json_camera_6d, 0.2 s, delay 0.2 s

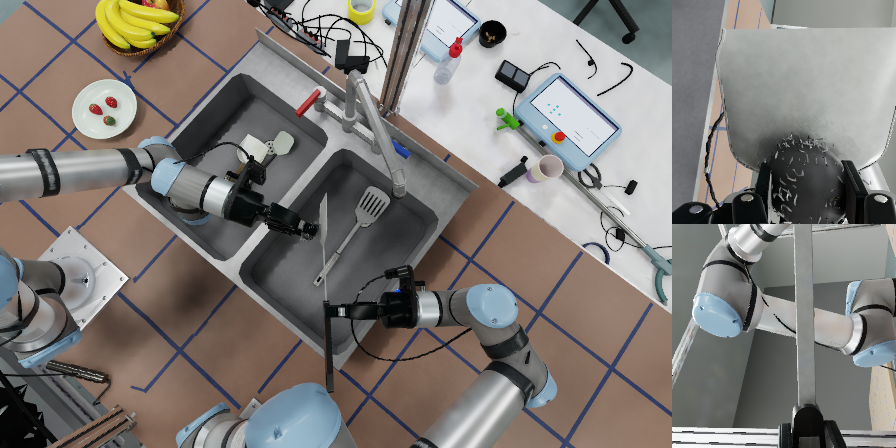R -12 176 664, -98 -3 -18, -18 21 96, 20. L -55 16 693, 93 36 10, 18 -21 -96, 40. Camera 976, -1 -18 -98
{"right": {"position": [-0.012, 0.176, 0.664], "rotation": [-0.012, -0.977, 0.213, -0.181, 0.212, 0.961], "gripper": 0.020}, "left": {"position": [-0.055, 0.016, 0.693], "rotation": [0.326, -0.908, 0.262, 0.181, -0.212, -0.960], "gripper": 0.040}}

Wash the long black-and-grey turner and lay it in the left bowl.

{"right": {"position": [-0.012, 0.176, 0.664], "rotation": [-0.012, -0.977, 0.214, -0.182, 0.212, 0.960], "gripper": 0.000}, "left": {"position": [-0.052, 0.039, 0.688], "rotation": [0.332, -0.906, 0.262, 0.182, -0.211, -0.961], "gripper": 0.000}}
